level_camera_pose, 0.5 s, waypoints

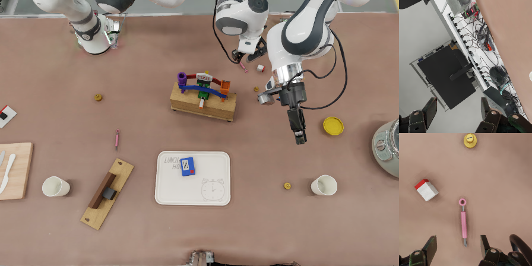R 185 974 716, 2 99 15, -85 9 -52, 60. L 296 723 227, 18 29 -94, 45 82 34, 60. Camera 1050, -2 94 33, 100 2 0
R546744429502599515415509448060 L574681307518529406545582534060

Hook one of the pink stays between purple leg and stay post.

R547750426503599514416510446035
